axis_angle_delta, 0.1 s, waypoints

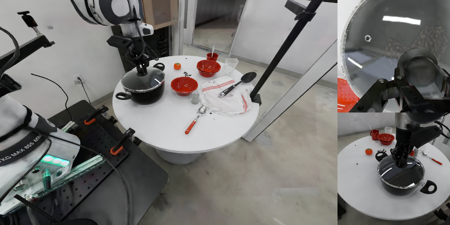R 478 106 152, -1 -1 -100, -3 100 -1, 44. Camera 129 -381 472, 49 43 -76, 63 -78 -4

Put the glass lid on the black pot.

position: -0.2 0.0 -0.3; rotation: 0.68 0.65 0.34 1.6; gripper: 0.4
